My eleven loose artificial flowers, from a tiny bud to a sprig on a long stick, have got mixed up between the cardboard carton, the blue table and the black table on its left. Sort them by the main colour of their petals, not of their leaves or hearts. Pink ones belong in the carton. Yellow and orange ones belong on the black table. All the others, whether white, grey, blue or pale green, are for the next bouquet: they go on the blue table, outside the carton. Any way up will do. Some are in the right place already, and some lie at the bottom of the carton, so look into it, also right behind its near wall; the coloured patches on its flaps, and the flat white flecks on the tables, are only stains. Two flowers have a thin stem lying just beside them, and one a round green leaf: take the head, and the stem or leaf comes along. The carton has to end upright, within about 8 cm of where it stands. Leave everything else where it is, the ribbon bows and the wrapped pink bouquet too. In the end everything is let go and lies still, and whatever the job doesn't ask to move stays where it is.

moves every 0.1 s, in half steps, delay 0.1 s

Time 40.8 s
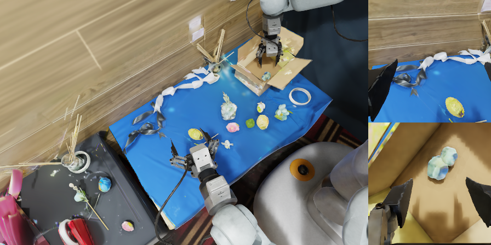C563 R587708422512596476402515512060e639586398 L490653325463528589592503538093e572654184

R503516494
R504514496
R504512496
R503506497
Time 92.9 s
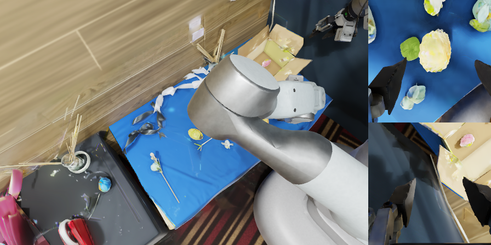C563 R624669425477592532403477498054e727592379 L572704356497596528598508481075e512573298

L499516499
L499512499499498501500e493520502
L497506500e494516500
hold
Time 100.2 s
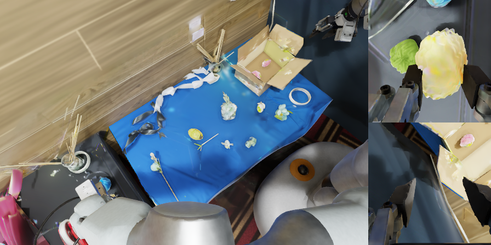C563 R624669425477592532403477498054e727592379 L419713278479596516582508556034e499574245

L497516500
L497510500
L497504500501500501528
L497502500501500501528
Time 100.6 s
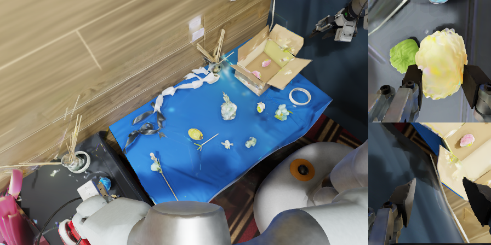C563 R624669425477592532403477498054e727592379 L419715278479596517582508556036e499576245

L500502500500500500525
L499500501499500501510
hold
hold
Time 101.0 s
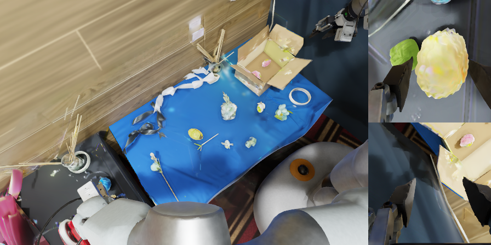C563 R624669425477592532403477498054e727592379 L419715277478596516582509556061e499576245

hold
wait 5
L507470496
L512440490500502500500
L506426500494514500500
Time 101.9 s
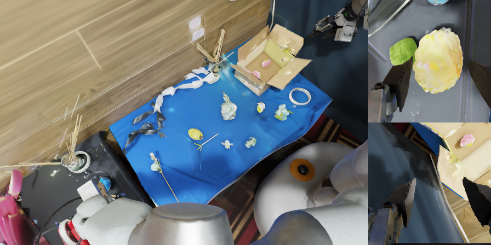C563 R624669425477592532403477498054e727592379 L420709277477596517582510556061e500572245

L503432508489526500500
L491452519487532502507
L484474520487532502507
L479490522486532503506
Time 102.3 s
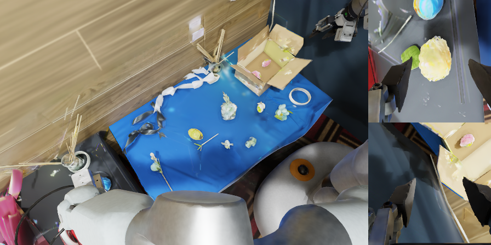C563 R624669425477592532403477498054e727592379 L420700281481597513592513537066e502566249

L475494529487532502500
L474500531487532502500
L470502526487532502500
L471504531487534502500
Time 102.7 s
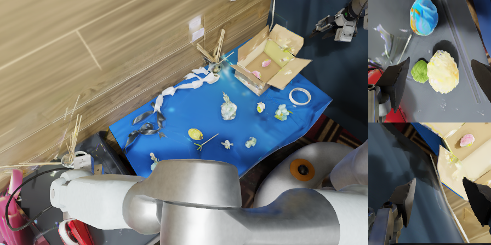C563 R624669425477592532403477498054e727592379 L417700287483598509598516512068e501570259

L470506529487534502500
L471510528489532500500
L472512524490526499500
L476510516492520500500
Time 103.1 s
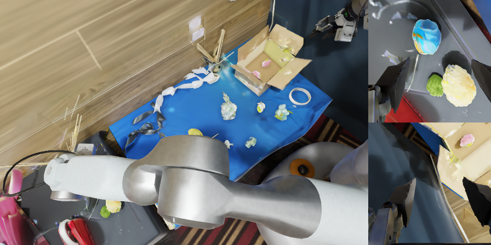C563 R624669425477592532403477498054e727592379 L413702293485599505598515489068e499577268

L481510512496512502500
L487514505497508500500
L493516502497506500500
L492512503
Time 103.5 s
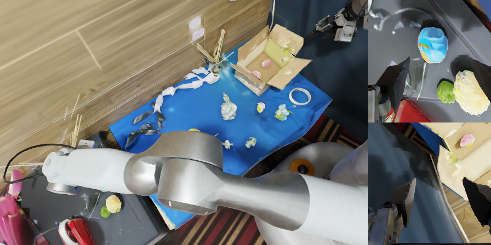C563 R624669425477592532403477498054e727592379 L411705295486599503597515482068e498583272

L493512504499504501500
L493514504497506500500
L494512503
L494504500
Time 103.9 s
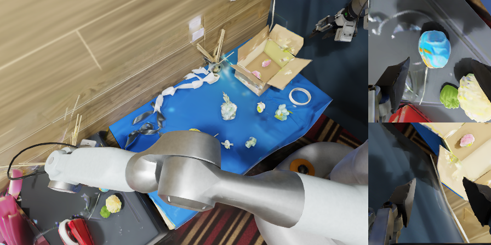C563 R624669425477592532403477498054e727592379 L410708296485599503597515479068e498586273

hold
hold
hold
L496518502
L492536503
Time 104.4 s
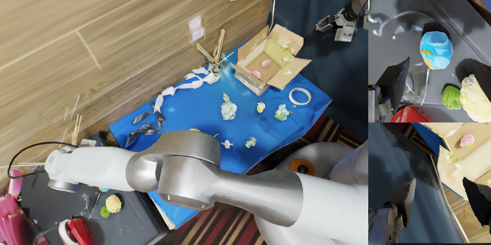C563 R624669425477592532403477498054e727592379 L409708297485599503597515479068e498589274

L493544502
L490538502
L493530502
L494524500
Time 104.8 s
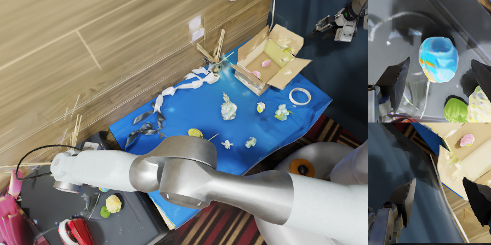C563 R624669425477592532403477498054e727592379 L408717297486599502597515479068e497596275

L496512502501500501460
L499504501500500500460
L499500501500500500460
L500500500500500500460
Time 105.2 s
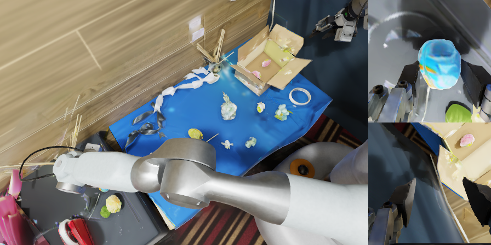C563 R624669425477592532403477498054e727592379 L408718297485599503597515479032e497598275

L500500500500500500470
L500500500500500500470
L500500500500500500470
L500468500
L500436500
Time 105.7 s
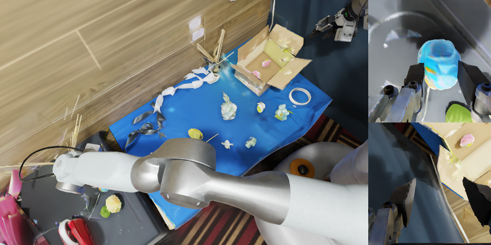C563 R624669425477592532403477498054e727592379 L408717297486599502597515478032e497596275

L497420500
L501428496
L504462496
L501488499
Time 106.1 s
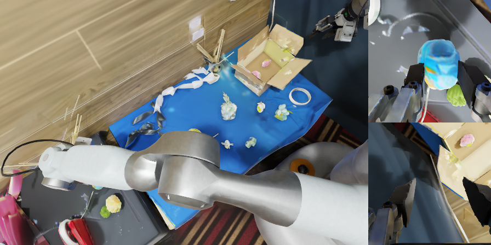C563 R624669425477592532403477498054e727592379 L407702298485599503596516479032e498587274

L504504496
L503502494
L501502496
L501502496
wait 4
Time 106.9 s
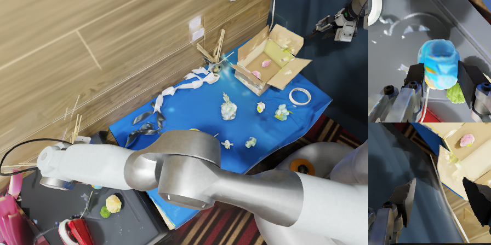C563 R624669425477592532403477498054e727592379 L408703297485599503597515479032e498584274

L526496513500510500490
L549492527499522499490
L568488542501528496490
L571490539500526497490
L562492531500522497490
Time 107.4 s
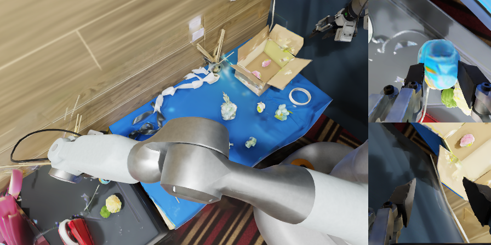C563 R624669425477592532403477498054e727592379 L418701303486599504592515463032e501576276

L565492533500524497490
L563492532501526499490
L562490533501524499490
L562490531500522497490
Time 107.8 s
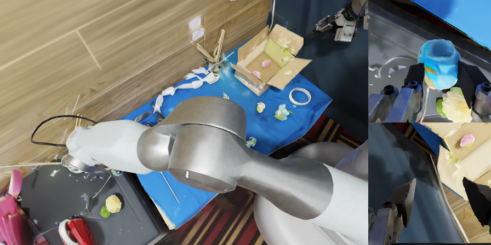C563 R624669425477592532403477498054e727592379 L430699309488599506584514447031e506566278

L566490535500524497490
L559490534501524499490
L560490532501524499490
L563490532501524499490
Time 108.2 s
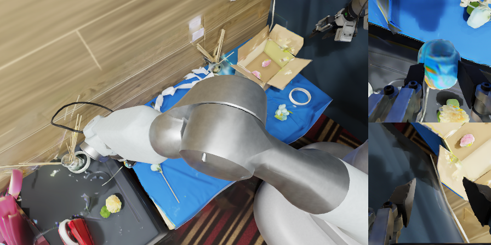C563 R624669425477592532403477498054e727592379 L442697315489599508574513434031e510559280

L559490534501524499490
L561492535501524499490
L565492539501526499490
L561492538503524500490
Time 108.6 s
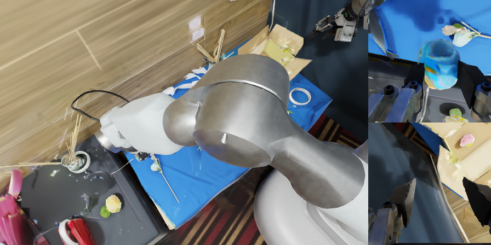C563 R624669425477592532403477498054e727592379 L454695322491599509561513422031e515554283

L562498536503524500490
L568502536501526499490
L563504538503524497490
L556516534503522500490
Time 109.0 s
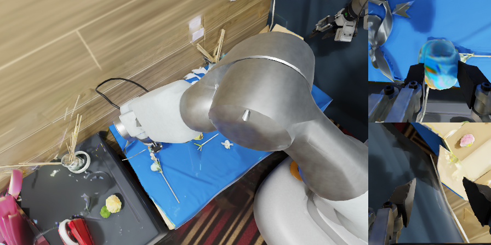C563 R624669425477592532403477498054e727592379 L466696328493599512547514413031e519551287

L558530532503522500490
L560534532501522499490
L547550523500516497490
L535562519501512499490e478536512
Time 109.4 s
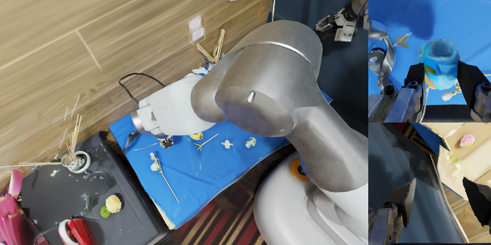C563 R624669425477592532403477498054e727592379 L475702334494599514534515407031e520552290

L527564512501508499490e473540508
L517538511
L510532507
L502532507501502501490
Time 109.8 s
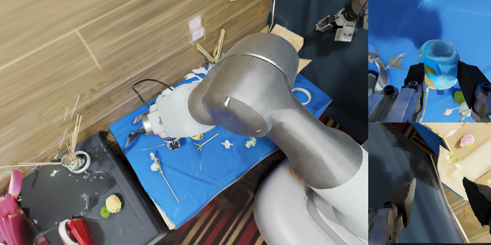C563 R624669425477592532403477498054e727592379 L479712335495599514531515406031e517558293

L503534506
L503526508e486520498
L503520508e486518495
L502510507
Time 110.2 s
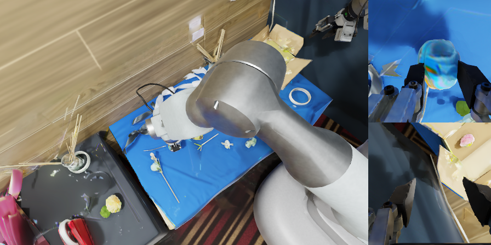C563 R624669425477592532403477498054e727592379 L480718335495599514530515406031e515562294

L500508506
L499510507
L500514506
L499514504
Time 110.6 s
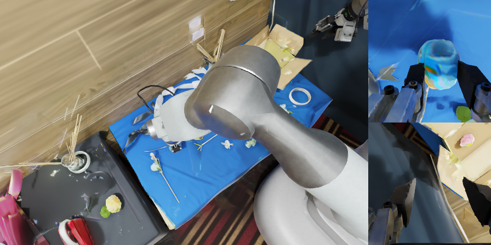C563 R624669425477592532403477498054e727592379 L480720335495599514530514406031e514564294

L497512506
L497506506501502499526
L499500507501502499526
L499498507500500500523
